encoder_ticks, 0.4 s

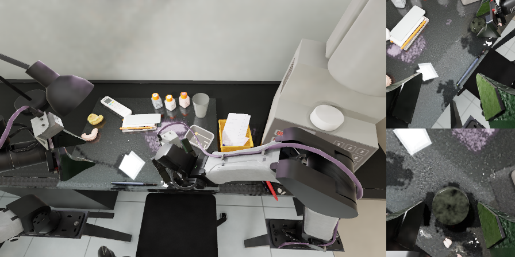R joints 69 113 64 2 23 22, 213 17 19, 59 45 -67, 61 -79 1, 87. L joints -27 32 38 -37 22 12, 167 253 193, 55 -69 -47, -78 -62 0, 87. Camera -61 -81 645, 57 5 -82, 4 -100 -3
2837,3334,2775,2070,2310,2303,87,1746,2409,2484,1623,2300,2188,87

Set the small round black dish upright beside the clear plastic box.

2837,3336,2775,2076,2305,2299,87,1746,2408,2484,1621,2300,2188,87
